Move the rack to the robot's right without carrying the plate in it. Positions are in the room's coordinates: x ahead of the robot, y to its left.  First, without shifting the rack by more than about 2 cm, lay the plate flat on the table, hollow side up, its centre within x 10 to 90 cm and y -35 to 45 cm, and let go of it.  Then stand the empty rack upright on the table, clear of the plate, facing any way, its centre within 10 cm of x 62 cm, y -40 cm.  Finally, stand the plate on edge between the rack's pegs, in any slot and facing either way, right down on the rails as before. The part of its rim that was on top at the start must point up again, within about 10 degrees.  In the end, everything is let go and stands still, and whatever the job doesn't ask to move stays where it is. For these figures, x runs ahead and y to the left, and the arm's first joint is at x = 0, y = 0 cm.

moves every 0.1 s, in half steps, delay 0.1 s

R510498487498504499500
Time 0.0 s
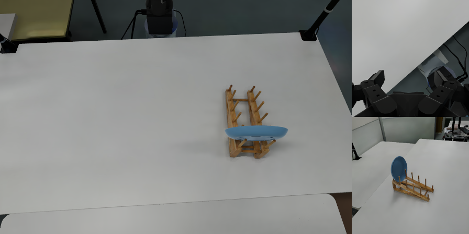C565 R479640440502600501424500565085

R518498476496506498500
R542496445492514494492
R559494422487518490492
R582492393484526488489
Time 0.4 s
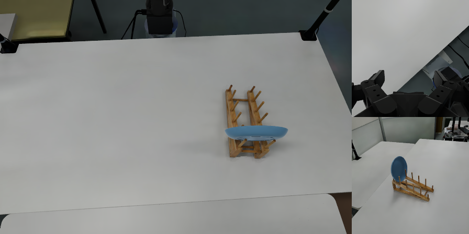C565 R483640434504600498427504569081

R592492382482528487500
R598492374480532486493
R597490376480530486500
R597490376480530486493
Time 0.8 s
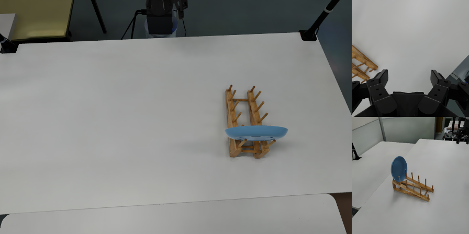C565 R499638412510598484442519579071

R597492376481530484500
R597492376481532484492
R596492373481532484500
R598492374480530486492
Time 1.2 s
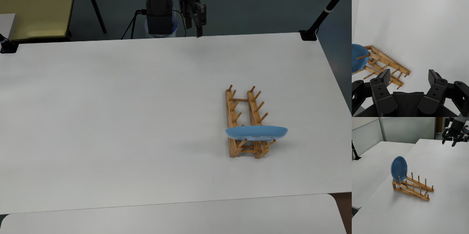C565 R517636389514594469460534585063

R596492373480530486500
R597492376482530487493
R595492375482532487500
R594494377482532487493
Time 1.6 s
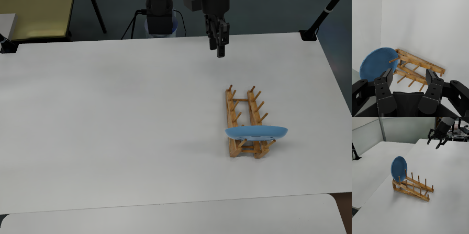C565 R534633366515588455480548586056

R595494375480532486500
R590500377481530484500
R585508381482528487500
R570520396485524489500
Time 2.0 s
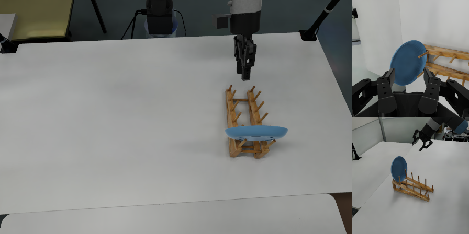C565 R550632343512580441502559581050

R556526409488520492500
R534526439492514494500
R522522459495508496500
R510516485
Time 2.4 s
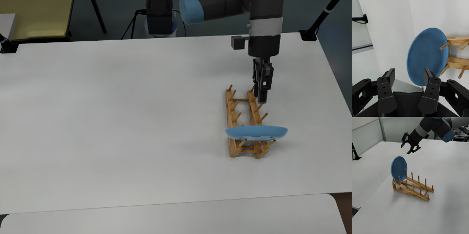C565 R559635328509575434514565575050

R505510494
R502506501
R502506501
R502506501
R502506501
R502504501
R502504501
hold
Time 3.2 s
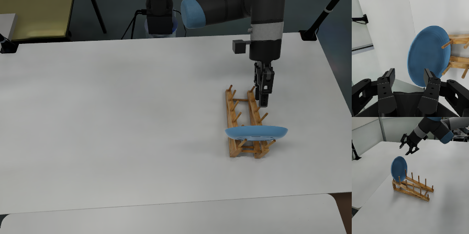C565 R560636327509574434515565575050

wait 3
R502508492
R501514485
R503530466500502500488
R503540453498502499488
R503550442497502501479
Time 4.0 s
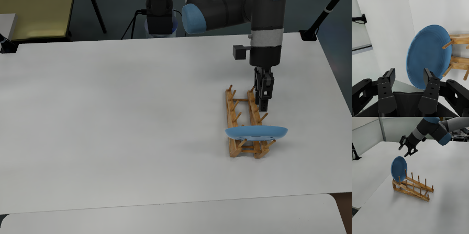C565 R561640323509575434516564575044

R503550442497502501489
R503542453499502502491
R501532461
R498518477
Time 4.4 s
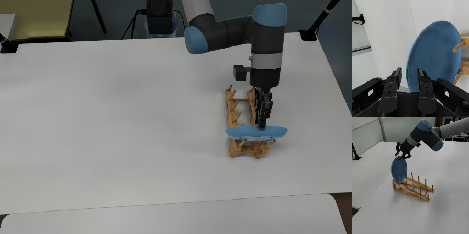C565 R562649314508574433516565574028

R497510483
R495500491498500499494
R496498494498500499494
R495496496498500499472
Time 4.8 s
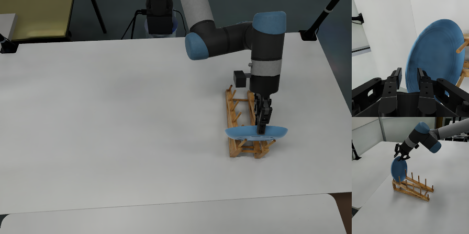C565 R563652312508574433516565574025

R495498496500500500478
R495498496500500500479
R496496498500500500494
R495500497500500500495
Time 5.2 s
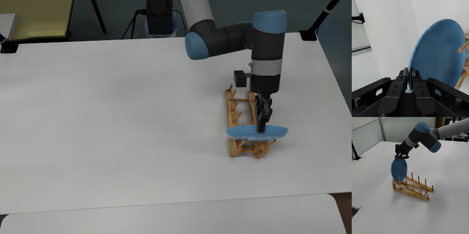C565 R563651312508574433516565574005

R496498498500500500495
R496498498
R496498498
R496498498
R496498498
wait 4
R498488499
R499480497
R500456496
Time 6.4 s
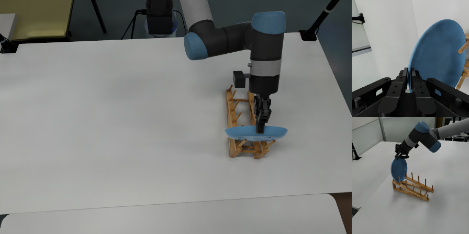C565 R562651311508574433516565574005

R501436494
R500408491
R501394489
R500396491
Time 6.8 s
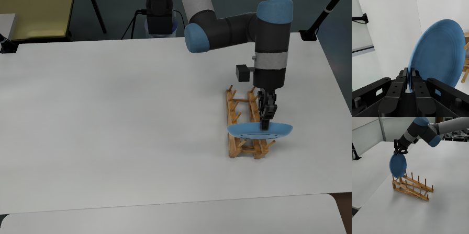C565 R562640310508574434516565575005

R502408492
R500434496
R502450496
R500478500
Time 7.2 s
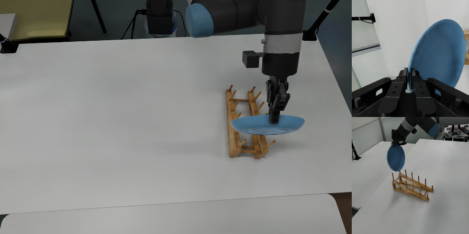C565 R562626309508574433516565574005

R502484501
R502494501
R502492501
R502492501
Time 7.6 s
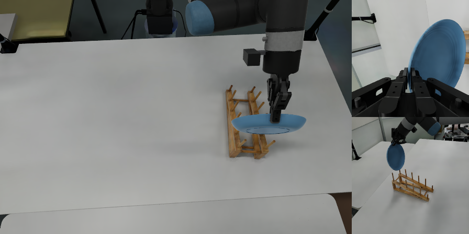C565 R562625308508574433516565574005

R502494501
R502494501
R502496501
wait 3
R487502505504502497495
R474504508509504495495
R440514518520510492495
R417522525526516488495
R386538534535522483495
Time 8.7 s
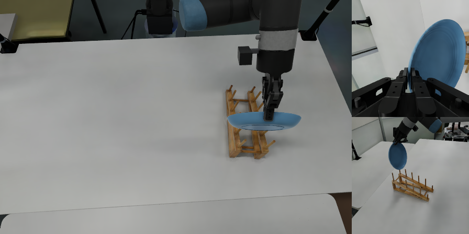C565 R556625311508578439521559578005

R377550539541524480495
R374568542545524479495
R382580539543526479495
R390596536543526479495
